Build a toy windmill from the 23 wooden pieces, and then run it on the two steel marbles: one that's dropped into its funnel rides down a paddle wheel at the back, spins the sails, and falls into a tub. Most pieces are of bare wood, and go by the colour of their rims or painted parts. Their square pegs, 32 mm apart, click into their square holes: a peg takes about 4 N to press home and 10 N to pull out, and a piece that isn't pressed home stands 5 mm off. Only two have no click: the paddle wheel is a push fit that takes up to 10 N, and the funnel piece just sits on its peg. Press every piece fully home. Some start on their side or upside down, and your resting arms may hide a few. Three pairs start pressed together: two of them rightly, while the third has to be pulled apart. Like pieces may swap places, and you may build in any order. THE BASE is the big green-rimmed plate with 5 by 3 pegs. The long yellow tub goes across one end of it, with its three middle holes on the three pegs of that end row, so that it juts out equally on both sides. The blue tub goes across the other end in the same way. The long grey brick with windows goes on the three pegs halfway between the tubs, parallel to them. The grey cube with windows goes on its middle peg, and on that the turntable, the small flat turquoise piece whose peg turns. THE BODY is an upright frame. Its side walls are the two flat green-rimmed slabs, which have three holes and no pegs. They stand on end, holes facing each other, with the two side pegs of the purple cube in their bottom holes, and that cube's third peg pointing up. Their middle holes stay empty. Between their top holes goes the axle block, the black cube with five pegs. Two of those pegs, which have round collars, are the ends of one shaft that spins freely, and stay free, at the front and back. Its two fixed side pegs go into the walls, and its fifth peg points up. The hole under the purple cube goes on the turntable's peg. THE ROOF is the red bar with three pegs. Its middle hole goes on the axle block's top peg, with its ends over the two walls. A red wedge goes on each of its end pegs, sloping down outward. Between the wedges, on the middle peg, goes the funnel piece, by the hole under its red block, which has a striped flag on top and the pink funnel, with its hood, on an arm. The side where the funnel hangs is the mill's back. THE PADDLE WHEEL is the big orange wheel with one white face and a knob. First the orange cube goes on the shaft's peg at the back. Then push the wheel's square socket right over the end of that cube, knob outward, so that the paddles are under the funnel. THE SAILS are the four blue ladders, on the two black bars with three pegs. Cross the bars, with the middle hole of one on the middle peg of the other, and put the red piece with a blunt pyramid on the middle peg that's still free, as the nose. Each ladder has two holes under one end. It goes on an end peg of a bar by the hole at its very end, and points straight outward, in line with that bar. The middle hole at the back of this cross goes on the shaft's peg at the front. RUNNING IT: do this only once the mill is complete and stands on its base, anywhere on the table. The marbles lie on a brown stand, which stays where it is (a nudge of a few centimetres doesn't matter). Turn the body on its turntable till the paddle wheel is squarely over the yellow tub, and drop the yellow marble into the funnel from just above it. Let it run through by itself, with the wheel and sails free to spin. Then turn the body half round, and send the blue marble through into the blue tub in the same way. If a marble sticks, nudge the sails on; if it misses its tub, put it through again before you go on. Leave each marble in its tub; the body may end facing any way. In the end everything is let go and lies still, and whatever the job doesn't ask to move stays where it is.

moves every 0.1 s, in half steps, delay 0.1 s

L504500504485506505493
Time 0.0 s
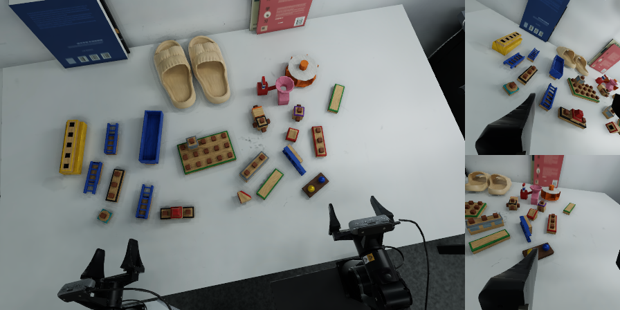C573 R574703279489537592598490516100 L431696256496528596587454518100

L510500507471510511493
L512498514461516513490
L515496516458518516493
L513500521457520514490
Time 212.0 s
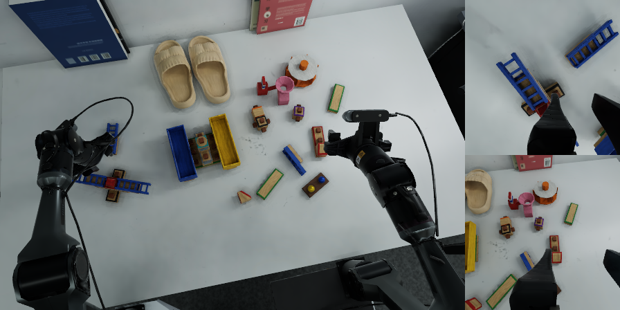C573 R568681317498573568600501501067 L412712312499599515570490570048

L494514538509544508500
L494516538509544508500
L494518538509544508500
L494520536509544508500
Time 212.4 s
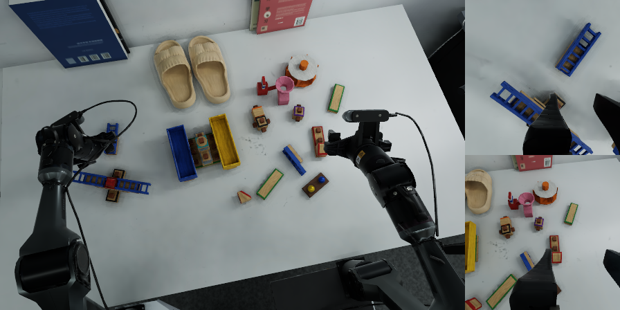C573 R568681317498573568600501501067 L412712316499598519585491553051

L496522534509544508500
L496522534507544510500
L495522531507540510500
L495522528509536508500
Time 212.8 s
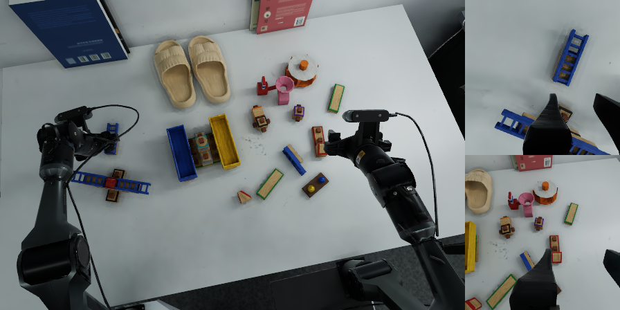C573 R568681317498573568600501501067 L411715321499597523596495526051

L497520524507530507500
L498520523506526505500
L498524520503524506500
L498524520503524506500
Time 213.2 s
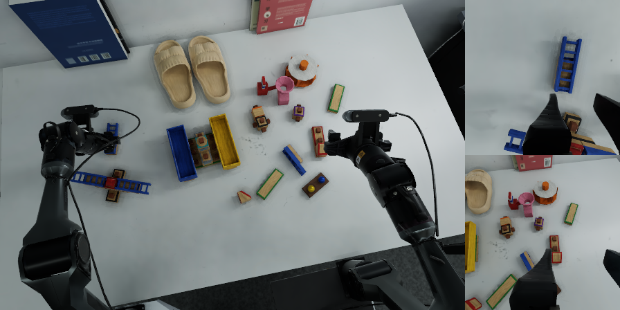C573 R568681317498573568600501501067 L410717323499597525600499508051

L499520518504520504500
L499514516504512501500
L499510513
L499508510
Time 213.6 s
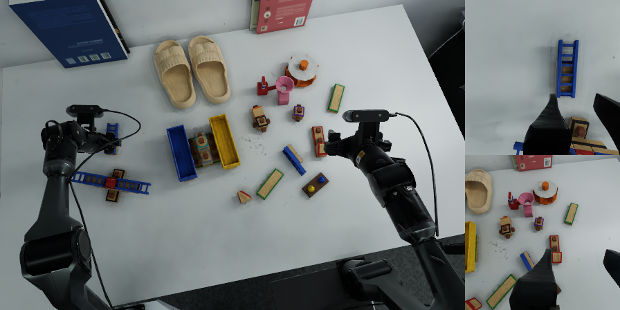C573 R568681317498573568600501501067 L410719324500597525600501498051

L499508510
L500508508
L500508506
L500504503
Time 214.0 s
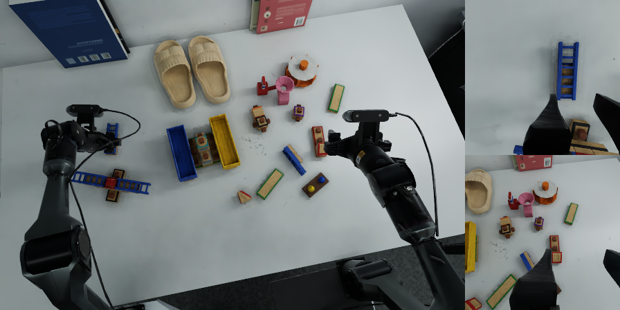C573 R568681317498573568600501501067 L410719325500596526600501497051

hold
hold
hold
L502524504
L504546507
